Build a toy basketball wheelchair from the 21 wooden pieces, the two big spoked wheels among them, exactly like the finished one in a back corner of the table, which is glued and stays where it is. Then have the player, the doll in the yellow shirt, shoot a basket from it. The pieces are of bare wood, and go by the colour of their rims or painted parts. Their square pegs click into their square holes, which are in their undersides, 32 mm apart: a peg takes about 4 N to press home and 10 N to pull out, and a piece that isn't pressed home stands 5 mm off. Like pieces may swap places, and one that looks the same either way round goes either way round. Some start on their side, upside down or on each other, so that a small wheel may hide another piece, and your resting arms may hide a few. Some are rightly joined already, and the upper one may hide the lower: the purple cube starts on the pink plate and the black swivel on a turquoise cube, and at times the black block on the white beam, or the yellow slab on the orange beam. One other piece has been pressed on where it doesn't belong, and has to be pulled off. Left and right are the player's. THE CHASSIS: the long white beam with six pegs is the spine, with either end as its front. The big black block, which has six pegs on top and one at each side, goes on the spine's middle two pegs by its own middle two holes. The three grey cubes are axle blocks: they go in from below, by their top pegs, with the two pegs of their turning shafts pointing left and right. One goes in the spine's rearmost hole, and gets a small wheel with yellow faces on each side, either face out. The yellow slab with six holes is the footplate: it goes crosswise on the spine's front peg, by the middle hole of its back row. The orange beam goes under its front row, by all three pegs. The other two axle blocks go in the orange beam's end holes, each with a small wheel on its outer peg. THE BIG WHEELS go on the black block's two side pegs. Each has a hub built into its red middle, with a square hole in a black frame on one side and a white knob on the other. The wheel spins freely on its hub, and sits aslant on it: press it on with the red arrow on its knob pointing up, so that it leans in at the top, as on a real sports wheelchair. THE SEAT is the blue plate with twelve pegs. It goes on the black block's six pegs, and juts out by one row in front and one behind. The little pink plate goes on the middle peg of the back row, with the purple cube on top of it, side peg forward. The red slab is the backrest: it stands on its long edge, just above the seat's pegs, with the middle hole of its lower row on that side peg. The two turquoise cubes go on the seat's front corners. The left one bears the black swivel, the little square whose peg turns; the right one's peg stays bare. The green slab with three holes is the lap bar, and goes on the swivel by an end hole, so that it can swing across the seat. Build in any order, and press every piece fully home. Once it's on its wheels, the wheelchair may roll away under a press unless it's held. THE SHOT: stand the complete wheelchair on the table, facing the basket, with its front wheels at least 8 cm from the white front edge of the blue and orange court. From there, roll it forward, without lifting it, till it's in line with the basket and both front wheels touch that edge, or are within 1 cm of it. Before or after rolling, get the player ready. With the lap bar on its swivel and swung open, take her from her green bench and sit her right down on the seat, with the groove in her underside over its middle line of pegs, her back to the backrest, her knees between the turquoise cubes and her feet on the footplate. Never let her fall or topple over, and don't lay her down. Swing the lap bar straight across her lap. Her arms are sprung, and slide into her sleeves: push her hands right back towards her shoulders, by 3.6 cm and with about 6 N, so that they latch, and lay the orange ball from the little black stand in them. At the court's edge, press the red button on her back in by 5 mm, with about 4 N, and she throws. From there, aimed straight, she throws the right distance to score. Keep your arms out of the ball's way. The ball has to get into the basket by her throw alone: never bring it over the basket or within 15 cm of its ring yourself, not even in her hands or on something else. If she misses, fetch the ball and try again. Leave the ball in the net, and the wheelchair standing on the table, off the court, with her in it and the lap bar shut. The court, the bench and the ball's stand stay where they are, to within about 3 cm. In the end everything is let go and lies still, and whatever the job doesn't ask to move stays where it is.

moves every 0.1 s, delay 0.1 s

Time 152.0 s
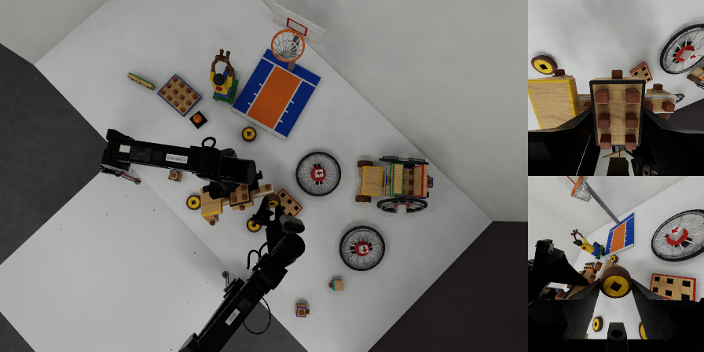C584 R506769262489546588569567474051 L485767266525593472596481521063

R498508499502500502490 L503485469489510494490
R498508499501502500490 L502486470489510494490
R498508500498504500490 L503486471489509494490
R498508500496504499490 L503486472489509494490
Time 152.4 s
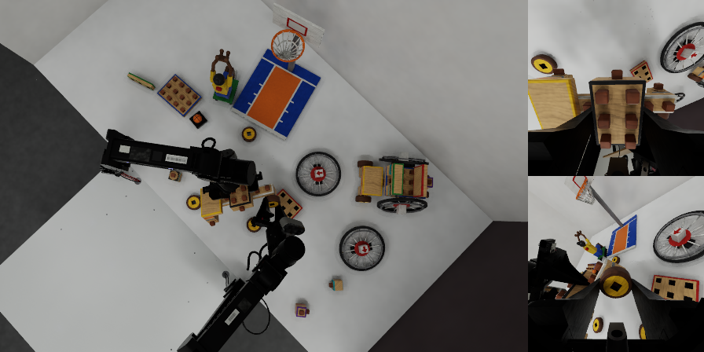C584 R506769261489542590569568476051 L485767265525593471596481520063

R498508500494502500490 L503486472489509495490
R499509499493501501490 L503486471489509495490
R500510499495499502490 L504487471488509495490
R499511499497498502490 L504488470489509495490
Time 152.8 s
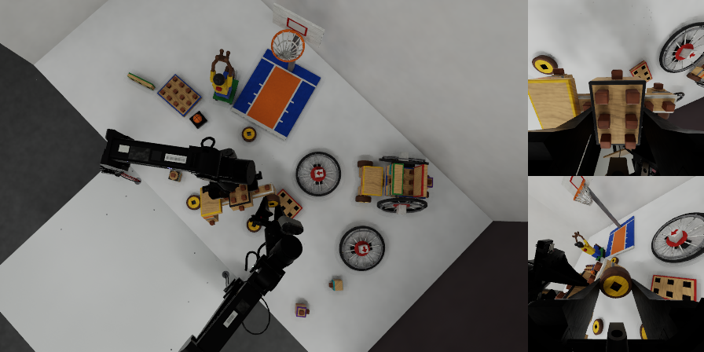C584 R506769262491544589569567474051 L484766265525593472596480520063

R498511499497499502490 L503488470489509495490
R498510499497499502490 L503488470489509495490
R498510499497499502490 L503488470489509495490
R498510499497499502490 L503488470489509495490
